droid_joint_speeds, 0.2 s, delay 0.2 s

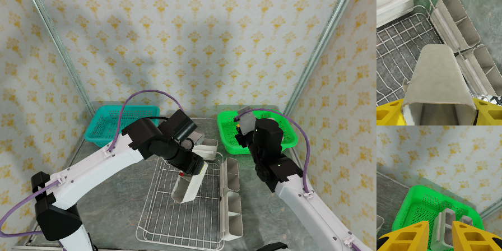R joints 16 65 58 -7 15 -27, 383 -235 331, 97 3 -24, 14 -86 49, 21. L joints -49 102 111 -70 5 -21, 242 -40 274, 23 -44 -87, -58 -78 24, 52. Camera -100 -41 810, 70 2 -72, 3 -100 0

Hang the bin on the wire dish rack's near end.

[-0.26, 0.31, 0.23, -0.17, -0.26, 0.14, 0.77, -0.26, -0.16, -0.18, -0.14, -0.08, 0.19, 0.88]
